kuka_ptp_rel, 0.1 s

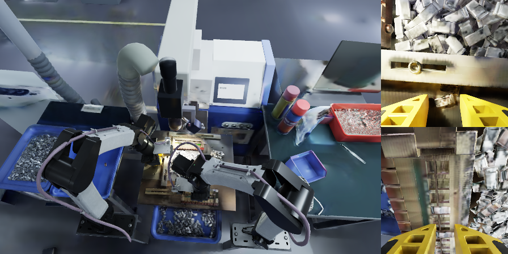R joints 59 96 54 -52 2 -30, 135 -60 71, -1 -6 -100, 100 -2 -1, 15. L joints -18 100 52 -32 22 65, 277 127 58, 3 -40 -92, -100 -10 1, 27. Camera -85 -30 872, 55 3 -84, 7 -100 1

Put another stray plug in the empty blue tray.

R: PTP_REL {A1 0.00, A2 -0.16, A3 -0.16, A4 0.06, A5 0.09, A6 -0.01}
R: GRIP(10.6)
L: PTP_REL {A1 0.02, A2 -0.11, A3 -0.04, A4 0.02, A5 0.40, A6 -0.02}
L: GRIP(27.4)
